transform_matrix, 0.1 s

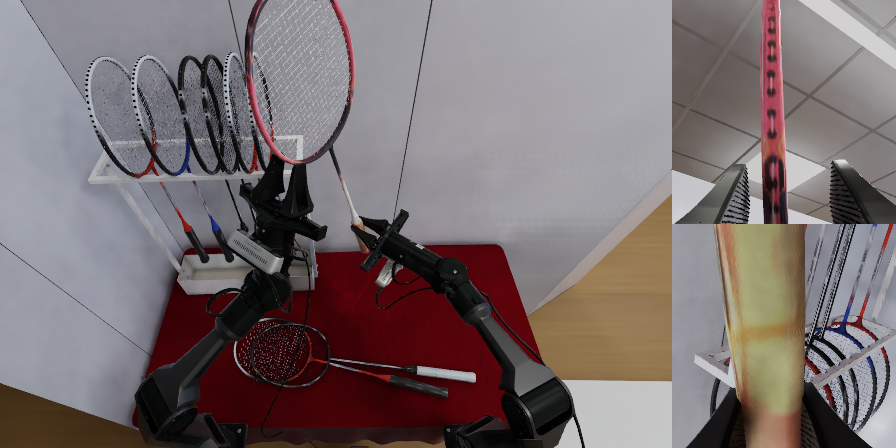R 385 -42 478, 63 78 -3, -76 61 -24, 20. L 258 75 778, 38 -23 90, -61 -79 5, 34. Camera -120 1 1124, 62 1 -78, 0 -100 -2
right matrix: 0.168 -0.757 0.631 0.385 -0.177 0.606 0.775 -0.042 -0.970 -0.242 -0.032 0.478; gripper: 0.020
left matrix: -0.694 -0.612 0.379 0.258 0.568 -0.789 -0.234 0.075 0.442 0.053 0.895 0.778; gripper: 0.034

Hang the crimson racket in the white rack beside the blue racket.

right matrix: 0.168 -0.757 0.631 0.385 -0.177 0.606 0.775 -0.042 -0.970 -0.242 -0.032 0.479; gripper: 0.000
left matrix: -0.699 -0.605 0.381 0.264 0.563 -0.794 -0.228 0.076 0.441 0.055 0.896 0.786; gripper: 0.000
